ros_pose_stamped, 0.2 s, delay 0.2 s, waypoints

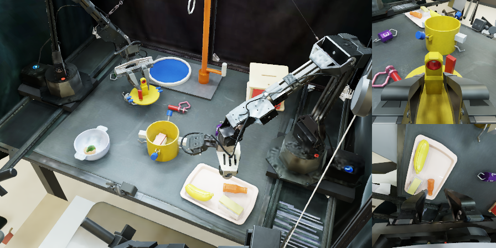R -176 -268 99, 1 5 -100, 94 34 2, 46. L 53 132 102, -59 -71 -39, -77 64 0, 24. Camera -772 -386 948, 62 26 -74, 39 -92 0
right_pose: {position: {x: -0.1765, y: -0.2683, z: 0.0988}, orientation: {x: -0.575, y: -0.817, z: -0.024, w: 0.013}}
right_gripper: {position: 0.0457}
left_pose: {position: {x: 0.0530, y: 0.1323, z: 0.1025}, orientation: {x: 0.354, y: -0.753, z: 0.233, w: 0.503}}
left_gripper: {position: 0.0236}

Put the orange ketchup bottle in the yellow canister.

right_pose: {position: {x: -0.1819, y: -0.2947, z: 0.0609}, orientation: {x: -0.616, y: -0.788, z: -0.008, w: 0.003}}
right_gripper: {position: 0.0453}
left_pose: {position: {x: 0.0525, y: 0.1326, z: 0.1026}, orientation: {x: 0.352, y: -0.754, z: 0.233, w: 0.503}}
left_gripper: {position: 0.0000}
